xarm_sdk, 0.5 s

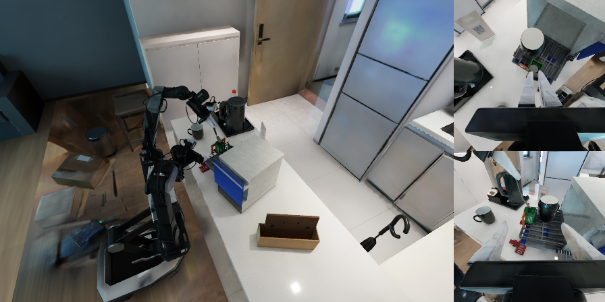R 273 -7 252, 84 51 -18, 52 -85 0, 101. L 383 116 298, 51 -44 -74, -65 -76 0, 13. Camera 87 -825 1055, 27 66 -70, 93 -38 0
right.set_servo_cartesian([272.8, -7.4, 251.8, -179.6, -79.9, 31.1])
right.set_gripper_position(848)
left.set_servo_cartesian([383.0, 116.1, 297.9, 179.9, -42.0, -40.3])
left.set_gripper_position(109)

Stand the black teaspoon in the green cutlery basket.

right.set_servo_cartesian([272.8, -7.5, 251.9, -179.1, -80.0, 30.5])
right.set_gripper_position(850)
left.set_servo_cartesian([385.9, 108.0, 301.9, 180.3, -43.1, -41.6])
left.set_gripper_position(0)
